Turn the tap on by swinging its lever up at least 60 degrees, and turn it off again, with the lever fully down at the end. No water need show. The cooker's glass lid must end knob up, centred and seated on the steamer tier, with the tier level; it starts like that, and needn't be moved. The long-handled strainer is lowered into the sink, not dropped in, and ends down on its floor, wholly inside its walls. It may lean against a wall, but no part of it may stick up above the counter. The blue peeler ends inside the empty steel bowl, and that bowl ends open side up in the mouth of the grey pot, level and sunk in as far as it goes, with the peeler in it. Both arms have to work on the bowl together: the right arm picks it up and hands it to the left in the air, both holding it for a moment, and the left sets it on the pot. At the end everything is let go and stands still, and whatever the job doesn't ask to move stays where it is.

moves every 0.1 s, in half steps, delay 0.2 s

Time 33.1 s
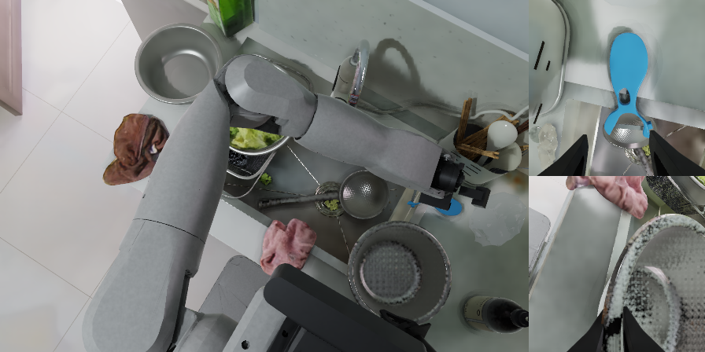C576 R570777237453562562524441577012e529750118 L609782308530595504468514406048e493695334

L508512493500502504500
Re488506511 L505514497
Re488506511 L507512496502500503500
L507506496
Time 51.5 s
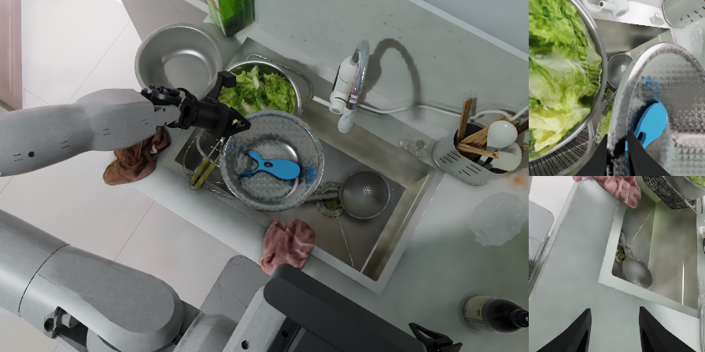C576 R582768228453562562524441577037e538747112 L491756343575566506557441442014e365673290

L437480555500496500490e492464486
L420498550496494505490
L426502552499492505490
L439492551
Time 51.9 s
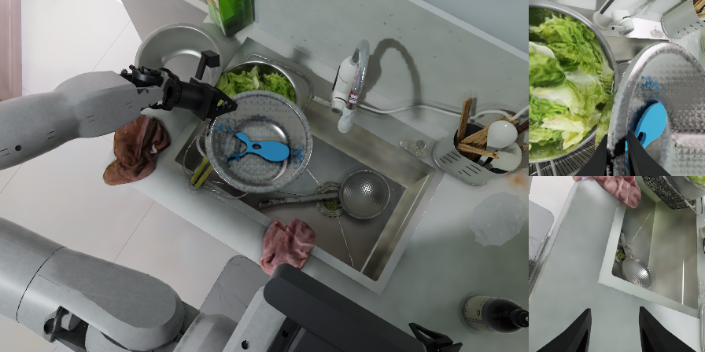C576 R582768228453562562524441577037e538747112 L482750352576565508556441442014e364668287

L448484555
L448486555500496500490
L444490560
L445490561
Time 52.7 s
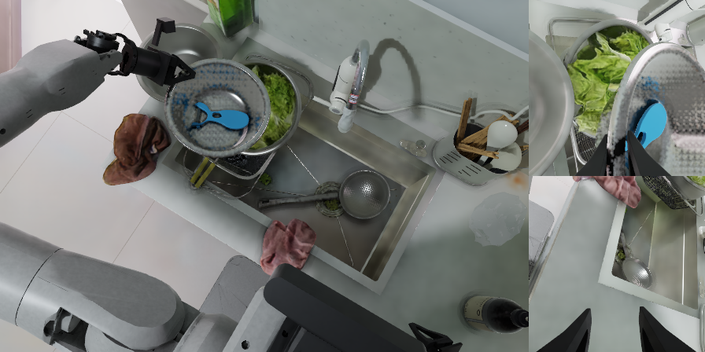C576 R582768228453562562524441577037e538747112 L459749371573567510560442445014e363665286

L455500563500496500490
L455502563
L459500561501496497490
L458500563
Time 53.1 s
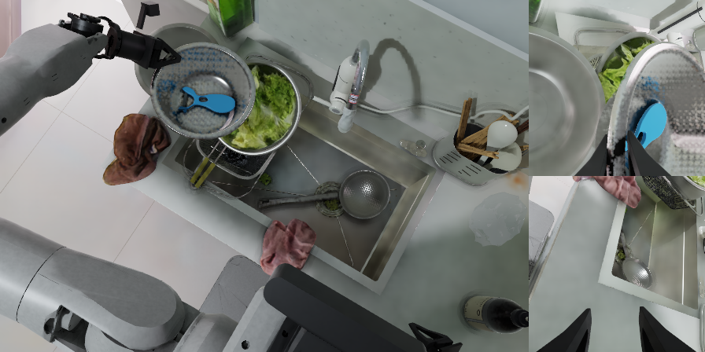C576 R582768228453562562524441577037e538747112 L450750382573567511561442445014e364668288

L458502563499496498490
L460502562
L459504561501494497490
L457506562
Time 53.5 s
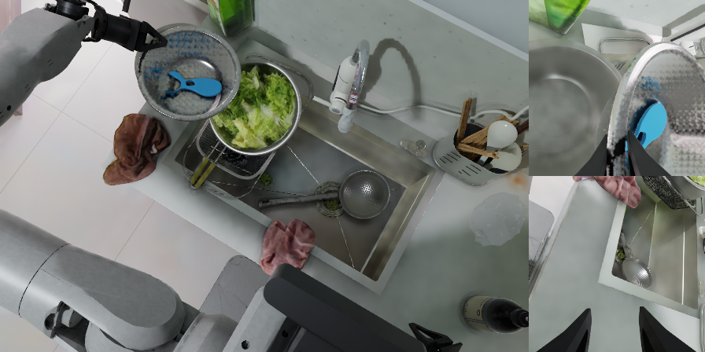C576 R582768228453562562524441577037e538747112 L441751393573567512561442446014e367673292

L461506557
L471514546
L481518536
L486520529
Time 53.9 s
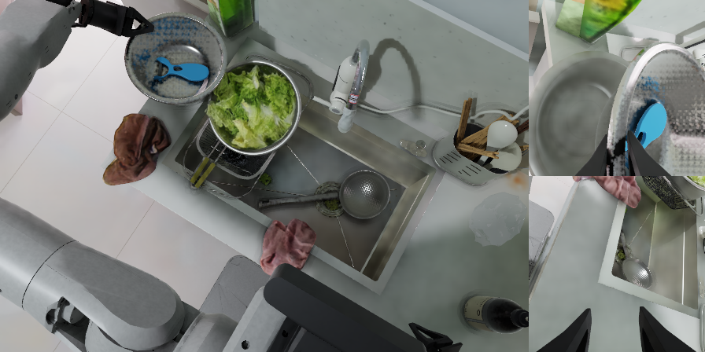C576 R582768228453562562524441577037e538747112 L432753403573567513562443447014e370679297

L491512521
L494510517
L495508515
L492508514
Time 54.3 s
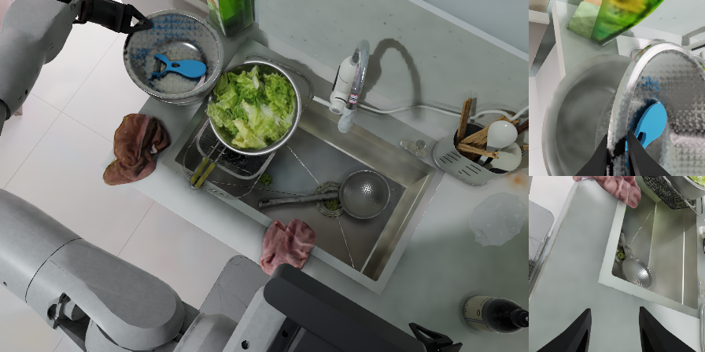C576 R582768228453562562524441577037e538747112 L430758407573567512562442447014e373684300

L492508514
L494506513
L494506513
L495506512
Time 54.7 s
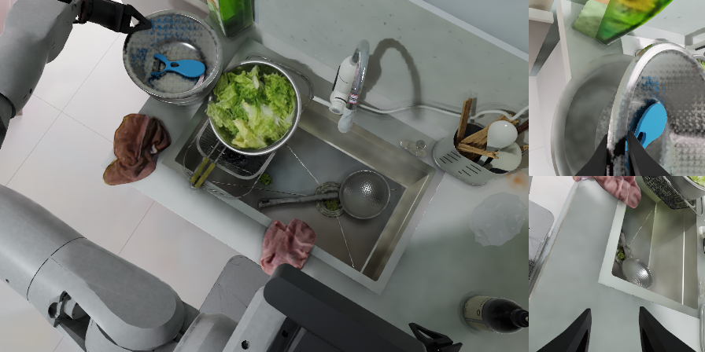C576 R582768228453562562524441577037e538747112 L429761409573567512562442448014e374686302

L499502510
L500498507
L500494504
L499492505
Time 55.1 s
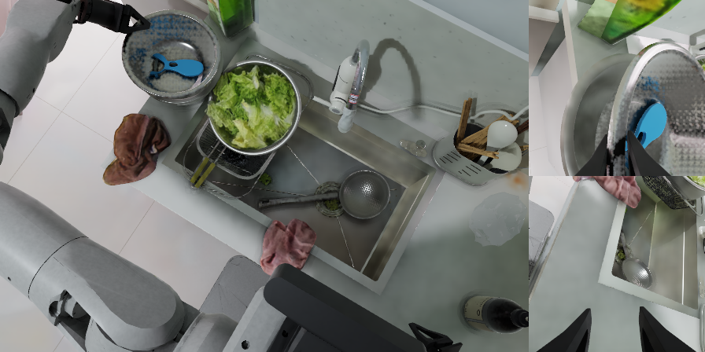C576 R582768228453562562524441577037e538747112 L428763410573567512562442448014e376688303

L499494505
L500494504
L501496502
hold
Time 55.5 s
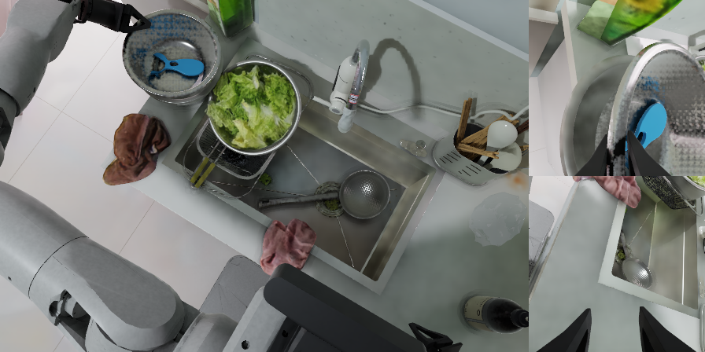C576 R582768228453562562524441577037e538747112 L428762410574567513562442448014e376688303

hold
hold
L501506502502498499490
L498512501501496497490
L497518499500496496490
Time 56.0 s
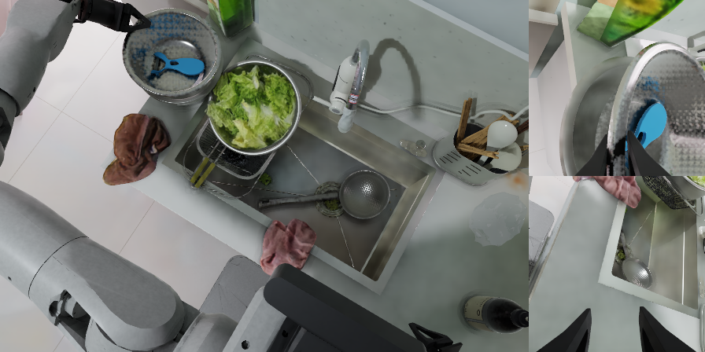C576 R582768228453562562524441577037e538747112 L428762411574566514562441448014e376688303

L498522497
L494524497498496497490
L497522495499496494490
L498516497
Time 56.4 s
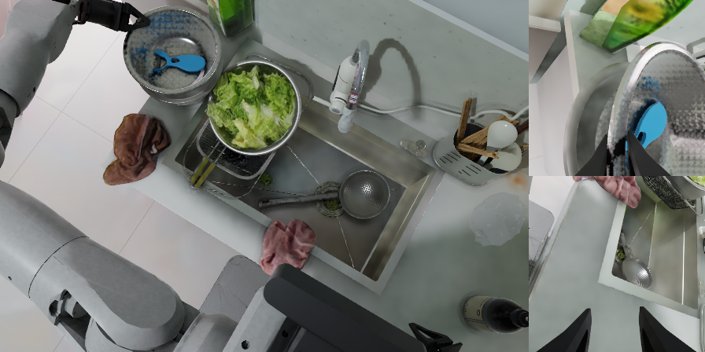C576 R582768228453562562524441577037e538747112 L428763412576564516561440448014e376688303

L495518496
L496518498499498498490
L499518498500498496490
L500518496500498496490
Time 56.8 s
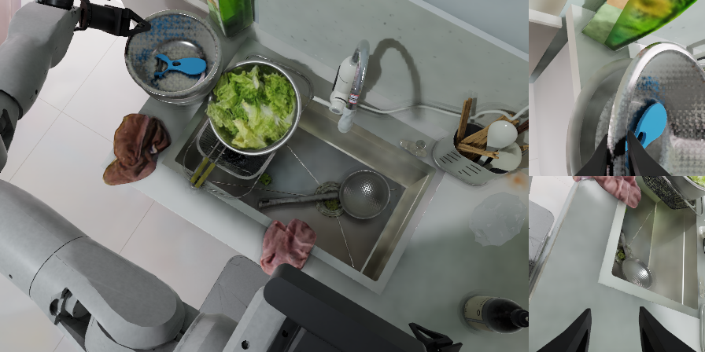C576 R582768228453562562524441577037e538747112 L427766411577562517561438450014e376690303

L497522495500498496490
L498516497
L496516498
L498518497
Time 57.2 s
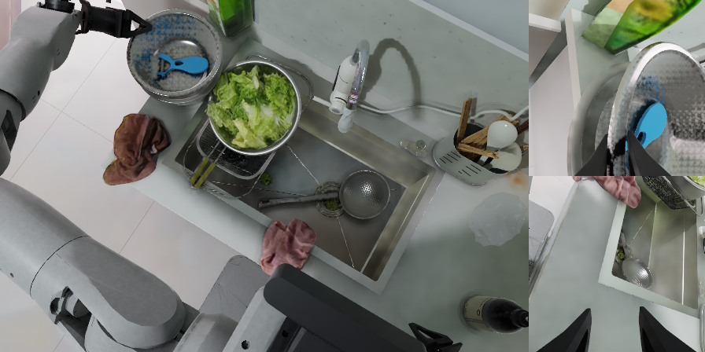C576 R582768228453562562524441577037e538747112 L428768412579559519559437450014e377691303

L498516497
L501514497
L499516498
L498514497
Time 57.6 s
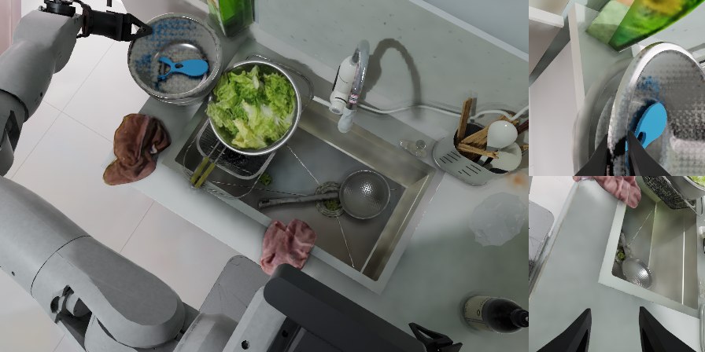C576 R582768228453562562524441577037e538747112 L427771411579559519559436451014e377693303

L497516495
L498518497
L498516497
L499518494
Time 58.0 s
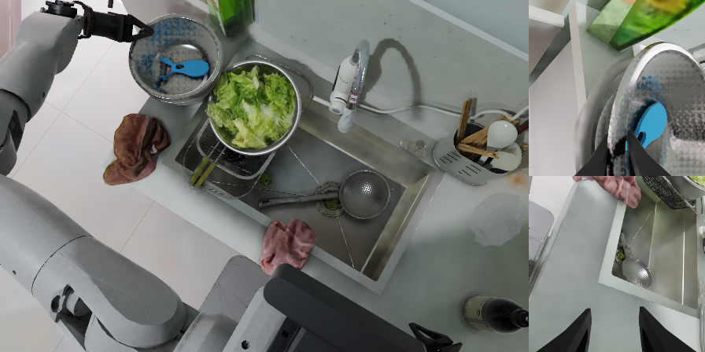C576 R582768228453562562524441577037e538747112 L427773411579558519559436451014e378694304

L499518494
L497516495
L498516497
L498518497
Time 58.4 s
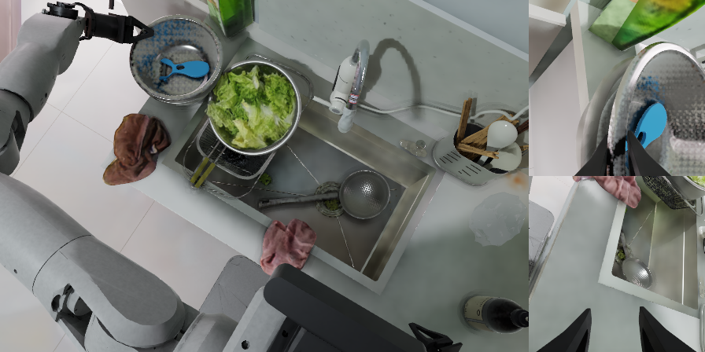C576 R582768228453562562524441577037e538747112 L427774412579558519559436450014e379695304

L497516495
L499518494
L500518496
L498516497
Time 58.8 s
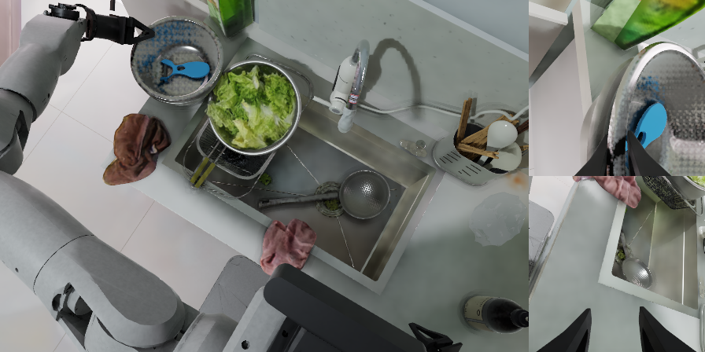C576 R582768228453562562524441577037e538747112 L427776412579558519559436450014e380696305

L497520495
L497526495
L497526495
L500500500500500500490
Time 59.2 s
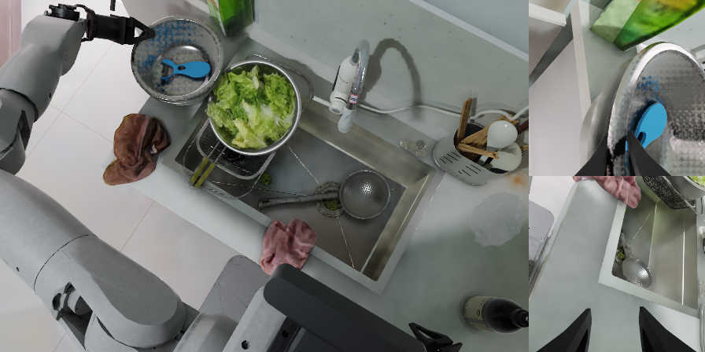C576 R582768228453562562524441577037e538747112 L428776412580557519558435450014e380697305

hold
L497504499
L497508499
L496508498498500501514
L496508498499500503505
L495508496
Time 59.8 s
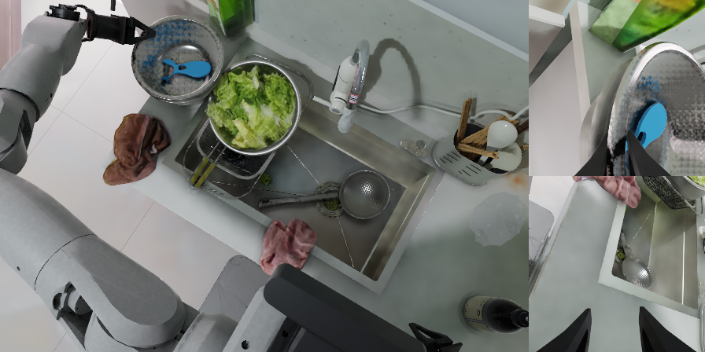C576 R582768228453562562524441577037e538747112 L428777412581556519557435450014e381697305

L496508498
L496506498
L499506498
hold
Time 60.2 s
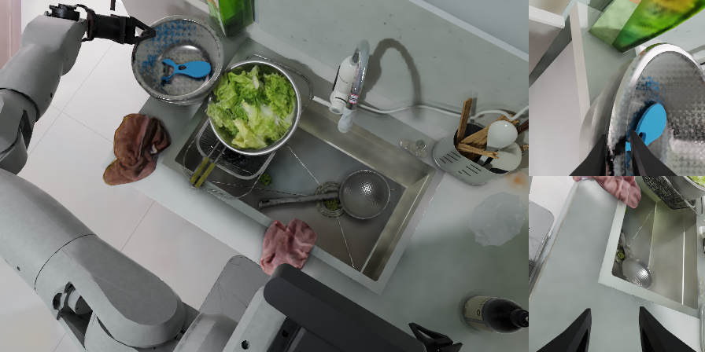C576 R582768228453562562524441577037e538747112 L428776413581556519557435450019e381697305

L487492494500500500506
L473478490500500500506
L463472487500500500505
L453466490
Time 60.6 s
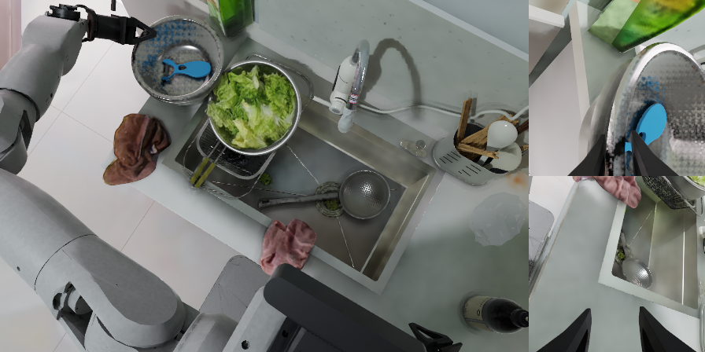C576 R582768228453562562524441577037e538747112 L428776412581556519557435450022e380697305

L445460485
L441454481
L443456482
L445460485
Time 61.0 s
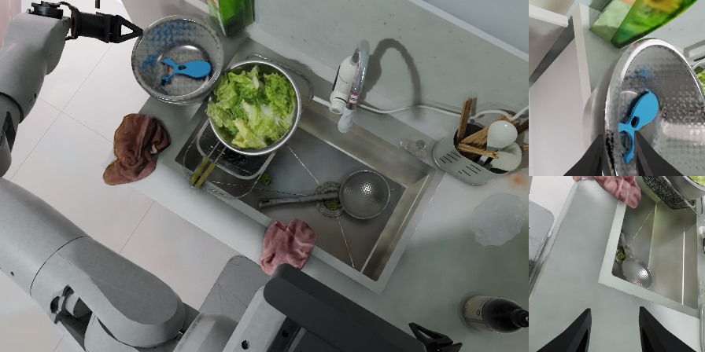C576 R582768228453562562524441577037e538747112 L420769410581556519557435449024e376691302

L469478490
L490494494
hold
L505504497
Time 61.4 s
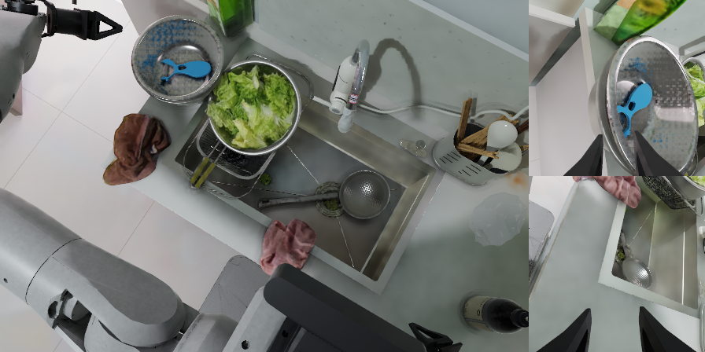C576 R582768228453562562524441577037e538747112 L410762408580556520558436449024e372686299

L503504498
hold
hold
hold
hold
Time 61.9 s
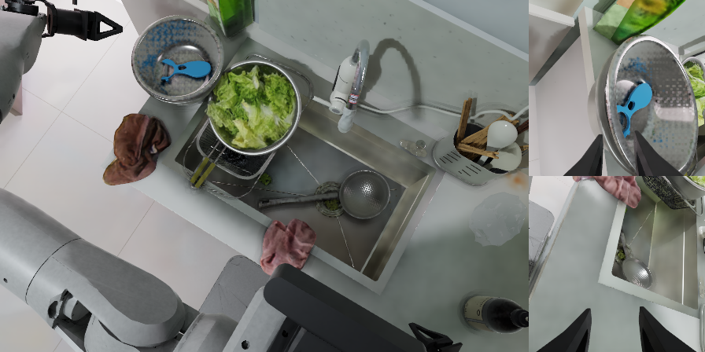C576 R582768228453562562524441577037e538747112 L411762407580556520558436449024e372686299

hold
hold
hold
hold
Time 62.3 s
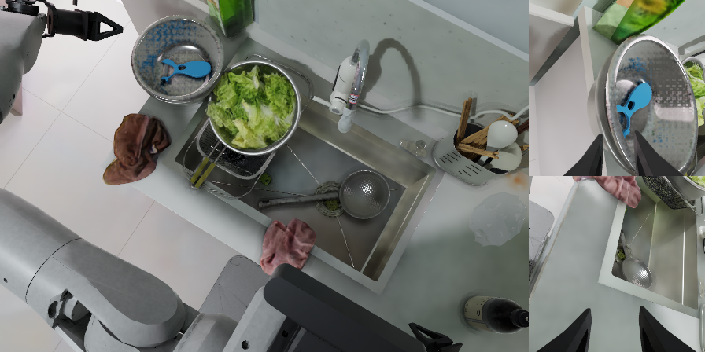C576 R582768228453562562524441577037e538747112 L411763407580556520558436449024e372686299

hold
hold
hold
hold
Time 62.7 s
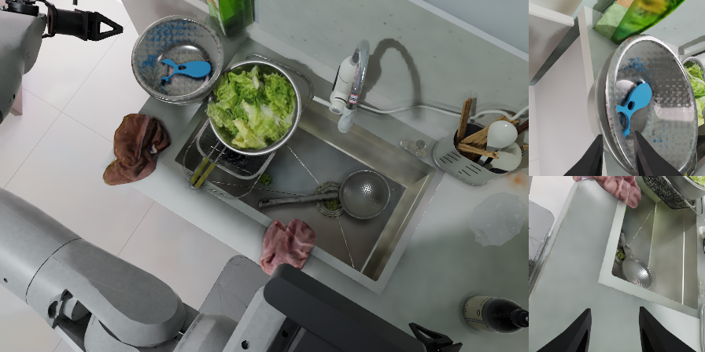C576 R582768228453562562524441577037e538747112 L411763407580556520558436449024e372686299

hold
hold
hold
hold
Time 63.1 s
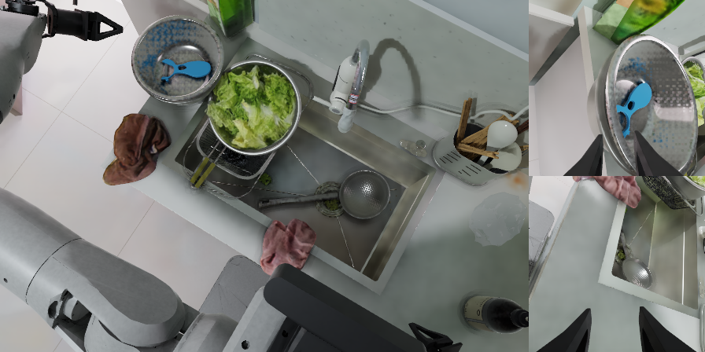C576 R582768228453562562524441577037e538747112 L411763407580556520558436449024e372686299

done
